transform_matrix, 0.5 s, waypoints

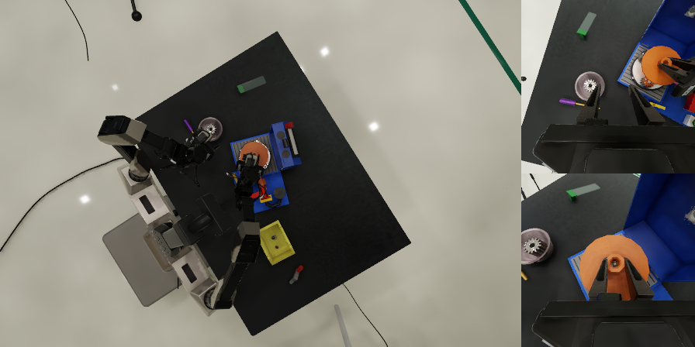R 435 117 108, 60 56 -57, 68 -73 -1, 30. L 323 250 191, 72 14 -68, 20 -98 0, 53. Camera 382 -31 1459, 3 5 -100, 85 -52 0
right matrix: 0.421 0.680 0.601 0.435 0.384 -0.733 0.561 0.117 0.822 -0.005 -0.570 0.108; gripper: 0.030
left matrix: 0.665 0.199 0.719 0.323 0.137 -0.980 0.145 0.250 0.734 0.002 -0.679 0.191; gripper: 0.053

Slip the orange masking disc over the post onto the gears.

right matrix: 0.423 0.680 0.599 0.435 0.388 -0.733 0.558 0.117 0.819 -0.003 -0.574 0.098; gripper: 0.000
left matrix: 0.664 0.201 0.721 0.323 0.139 -0.980 0.145 0.250 0.735 0.004 -0.678 0.192; gripper: 0.054
